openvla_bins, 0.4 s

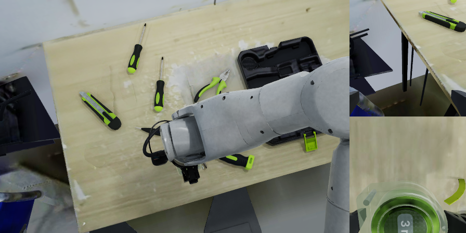R 32 115 887, 0 31 95, -26 -92 30, 67. L -391 260 767, 13 -58 80, 99 13 -7, 80. Camera 962, 0 -31 -95

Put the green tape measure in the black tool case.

199 103 133 128 128 128 84 128 128 128 128 128 128 255
